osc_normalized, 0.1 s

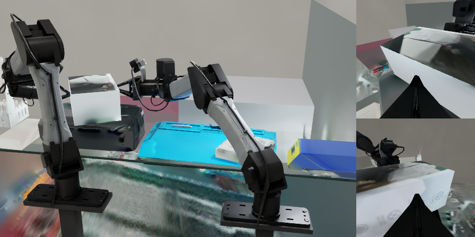R 457 254 174, -7 100 -3, 100 7 -5, 0. L 383 412 167, 80 -50 -32, -52 -85 2, 0. Camera -841 -181 580, 92 16 -36, 17 -99 0

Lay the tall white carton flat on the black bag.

[0.002, -0.010, -0.002, 0.004, -0.001, -0.004, 1.00, -0.004, 0.008, 0.000, 0.000, 0.000, 0.000, 0.99]
